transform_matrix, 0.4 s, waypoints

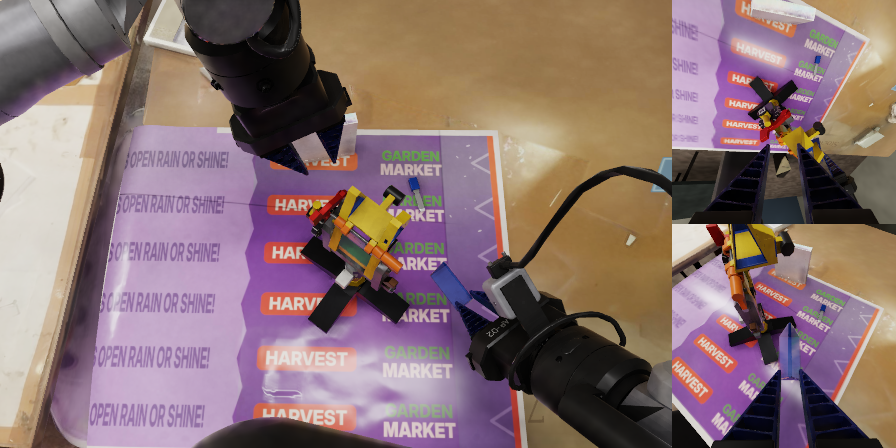R 333 -136 176, 49 55 -68, 75 -66 0, 23. L 430 78 289, 0 -27 -96, 51 -83 23, 33. Camera 153 -4 862, 34 7 -94, 21 -98 0
right matrix: 0.452 0.747 0.488 0.333 0.506 -0.665 0.549 -0.136 0.735 -0.001 -0.678 0.176; gripper: 0.023
left matrix: 0.859 0.513 -0.003 0.430 0.493 -0.828 -0.266 0.078 -0.139 0.227 -0.964 0.289; gripper: 0.033

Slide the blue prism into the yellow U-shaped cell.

right matrix: 0.298 0.887 0.352 0.340 0.593 -0.461 0.660 -0.098 0.748 0.012 -0.664 0.245; gripper: 0.000
left matrix: 0.540 0.840 -0.049 0.416 0.820 -0.538 -0.197 0.052 -0.192 0.066 -0.979 0.312; gripper: 0.034
